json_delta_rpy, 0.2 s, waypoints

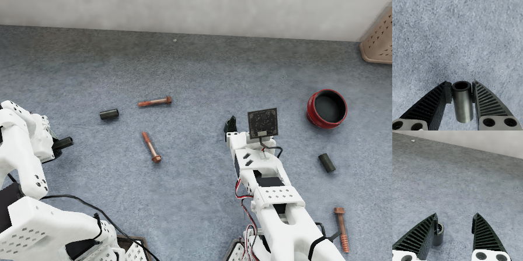R 235 -101 73, 88 8 -47, 14 -99 10, 26. L 186 263 40, 11 8 -99, 91 40 13, 17. Camera 42 -2 451, 41 -1 -91, 3 -100 2

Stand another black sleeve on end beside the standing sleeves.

{"right": {"position": {"x": -4.2, "y": -21.1, "z": 2.3}, "rotation": {"roll": -5.0, "pitch": 6.6, "yaw": -2.0}}, "left": {"position": {"x": 9.6, "y": -17.0, "z": 4.8}, "rotation": {"roll": 3.1, "pitch": -2.6, "yaw": -7.3}, "grip": 0.00}}
